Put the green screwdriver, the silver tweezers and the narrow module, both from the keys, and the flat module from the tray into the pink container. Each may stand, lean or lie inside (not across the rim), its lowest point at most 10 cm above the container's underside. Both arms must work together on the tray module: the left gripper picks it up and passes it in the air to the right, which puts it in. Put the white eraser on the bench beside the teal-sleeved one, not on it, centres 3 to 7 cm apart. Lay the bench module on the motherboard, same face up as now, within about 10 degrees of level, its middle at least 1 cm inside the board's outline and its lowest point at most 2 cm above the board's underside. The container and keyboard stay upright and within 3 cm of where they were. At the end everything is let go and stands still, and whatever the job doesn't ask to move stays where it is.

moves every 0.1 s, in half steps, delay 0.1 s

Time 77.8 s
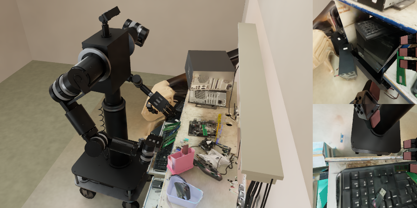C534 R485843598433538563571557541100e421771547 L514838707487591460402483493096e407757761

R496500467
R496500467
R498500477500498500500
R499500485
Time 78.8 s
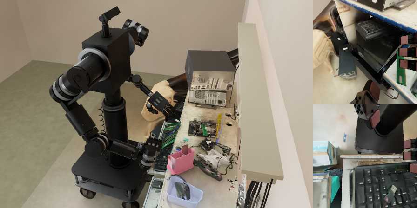C534 R484843590431538562570557542100e423769543 L514838707487591460402483493096e407757761

R495500474
R493500464
R493500460
R493500460
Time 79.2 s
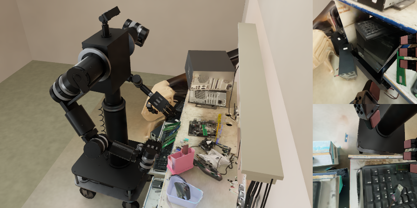C534 R483843585431538562570557543100e423768540 L514838707487591460402483493096e407757761

R492500460
R491500459
R493500460
R494500462
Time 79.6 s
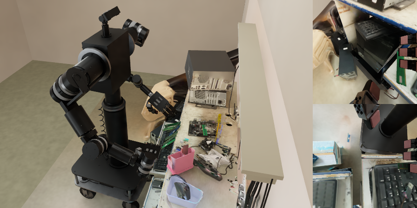C534 R481843575431538562570557543100e423767535 L514838707487591460402483493096e407757761

R495500474
R496500484
R499500492
hold
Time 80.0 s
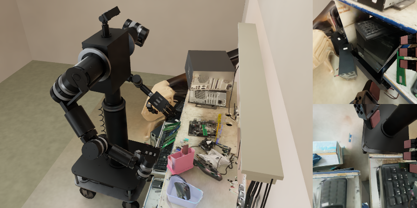C534 R480843570431538562570557542100e424765533 L514838707487591460402483493096e407757761

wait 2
R499500498
R500502496499498498500
R501504491498498494500
R500506489499498492500
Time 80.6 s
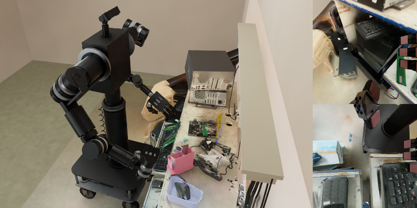C534 R480843569431539561571557543100e424765532 L514838707487591460402483493096e407757761

R502506489500498494500
R506504487499500496500
R508502488
R508500488
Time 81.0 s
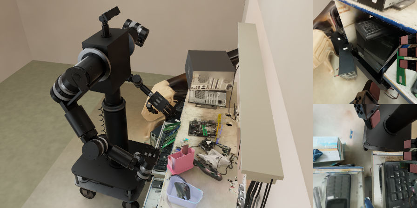C534 R481844567433543560573554543100e425764531 L514838707487591460402483493096e407757761

R507500491
R505500496
hold
hold
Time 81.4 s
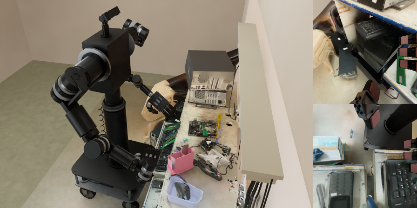C534 R482844566433543560573554543100e427763531 L514838707487591460402483493096e407757761

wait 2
R501494502
R500488504
R499482520501500502500
R499476532501502504500
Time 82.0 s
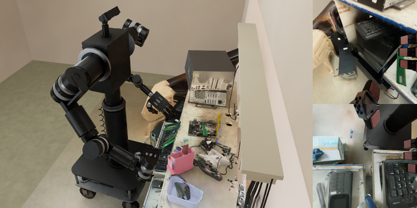C534 R482842567432542560572554543100e425764531 L514838707487591460402483493096e407757761

R500482551501502504500
R501490566501502504500
R502502557
R502512544501502502500
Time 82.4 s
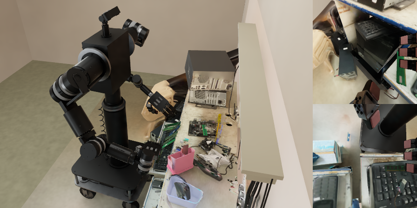C534 R482839578432540562571556542100e420768536 L514838707487591460402483493096e407757761

R499516526
R499520509
R497512493
R495504481
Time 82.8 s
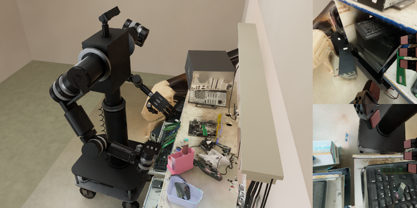C534 R482843582433539563571557542100e421768538 L514838707487591460402483493096e407757761

R493502469
R492502460
R491502459
R491500459
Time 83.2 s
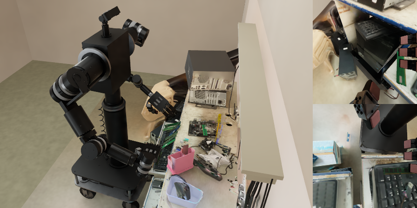C534 R481843576432539563571557542100e421767535 L514838707487591460402483493096e407757761

R491500459
R490500457
R491500459
R492500460
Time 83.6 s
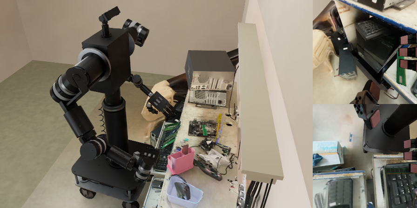C534 R478843566432539563571557542100e422765531 L514838707487591460402483493096e407757761

R493498471
R497498480
R498500490
hold
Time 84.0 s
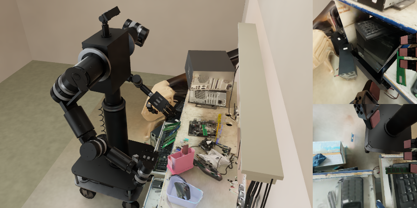C534 R477843561432539563571557541100e423764528 L514838707487591460402483493096e407757761

hold
hold
R498500501
R496500501
R494496502
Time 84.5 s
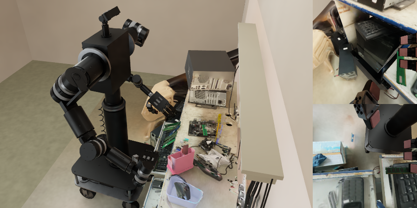C534 R477843561432539563571557541100e422764528 L514838707487591460402483493096e407757761

R493494505
R494484507499502496500
R496472508498504494500
R505480507497514486489
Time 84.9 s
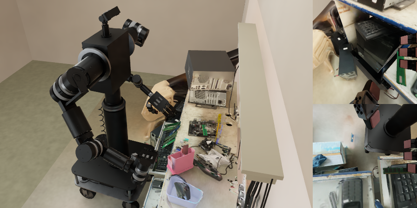C534 R476840562434540563572556540100e415766528 L514838707487591460402483493096e407757761

R515490507496526478489
R524504508494536472484
R533514509493542469482
R532516511493542469484
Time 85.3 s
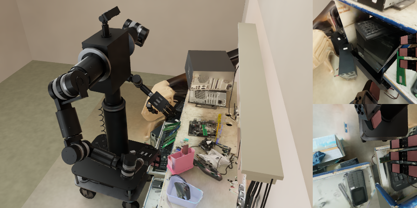C534 R482839563459554573589542519071e396772533 L514838707487591460402483493096e407757761

R535516513492542467483
R533516513493542469486
R531516514495540470483
R529514515496536472500
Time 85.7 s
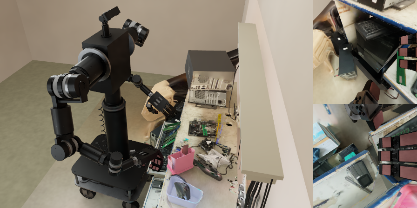C534 R491842564500565576598516486038e379776547 L514838707487591460402483493096e407757761

R527512515497534475500
R524510512499530479500e491500561
R521510511499526481500e502500551
R514508508500518487500
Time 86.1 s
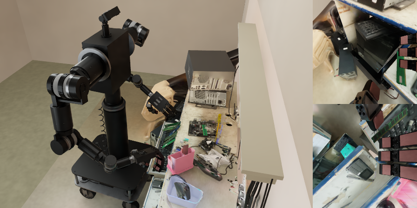C534 R497845566532565569592496462039e375777562 L514838707487591460402483493096e407757761

R509504507502512493500
R505502502500506496500
hold
hold
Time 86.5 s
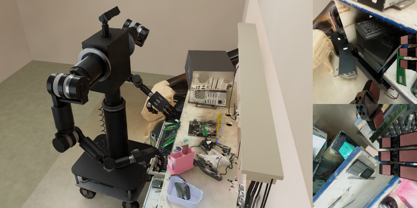C534 R499846567540563566589491455039e377777567 L514838707487591460402483493096e407757761

hold
R507506497499498498505
R515514494498496494505
R516520492
R512524493499498498500
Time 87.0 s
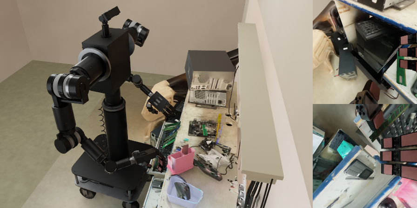C534 R501848567540563566589489456044e380777566 L514838707487591460402483493096e407757761

R507518495499498498494
R503514497500500500494
R504506499
R507502497
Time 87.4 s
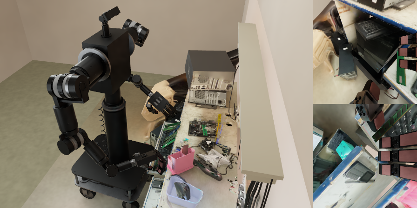C534 R502851566540563567590488457038e385778563 L514838707487591460402483493096e407757761

R500500500
R500500500
hold
hold
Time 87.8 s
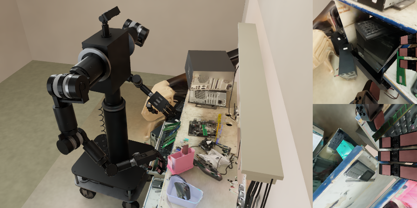C534 R501851566540563566589488457038e384777564 L514838707487591460402483493097e407757761

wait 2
R502502499505500502500
R506502498508502505500
R509502495507502506500
R507504497506502504500
R507504497503500501489
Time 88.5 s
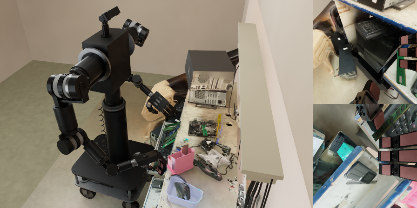C534 R502851566539561569589493456038e384778563 L514838707487591460402483493096e407757761

R506502500503500501489
hold
hold
hold
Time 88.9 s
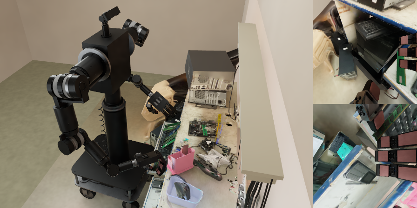C534 R503852565539561569589493455027e386778563 L514838707487591460402483493096e407757761

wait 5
R502500499
hold
R502500499500500500491
R502502499500500500491
